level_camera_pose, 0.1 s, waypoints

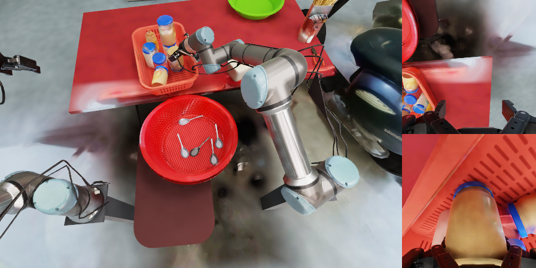R -161 828 894, -58 71 40, -58 0 -82, 74. L -592 511 484, -3 88 47, -100 1 -8, 88. Camera 928, -1 90 44, 100 1 0
R460707473442571540442500418074 L352628371497588547400501492088

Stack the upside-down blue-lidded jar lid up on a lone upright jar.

R461703472441569542438496421033
